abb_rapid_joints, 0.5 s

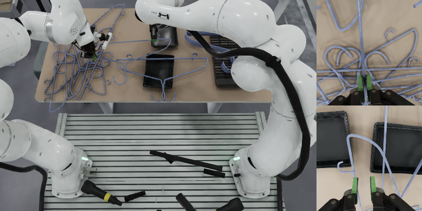R joints 37 26 4 -84 -2 109 132, 528 30 135, 0 -1 -100, -100 -2 0, 19. L joints -24 -12 12 -141 1 130 91, 448 311 96, 0 -5 -100, -97 22 -1, 4. Camera -192 7 945, 42 0 -91, 0 -100 0
T_ROB_R: MoveAbsJ [36.9,25.9,4.2,-84.2,-2.2,109.5,131.5], vmax, fine, tool0;
T_ROB_R: g_MoveTo 19.4;
T_ROB_L: MoveAbsJ [-23.8,-12.5,11.9,-140.9,1.1,130.5,90.6], vmax, fine, tool0;
T_ROB_L: g_MoveTo 4.0;

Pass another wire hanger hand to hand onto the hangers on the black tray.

T_ROB_R: g_MoveTo 19.7;
T_ROB_L: MoveAbsJ [-24.9,-12.2,11.5,-140.5,0.2,130.3,93.3], vmax, fine, tool0;
T_ROB_L: g_MoveTo 0.0;
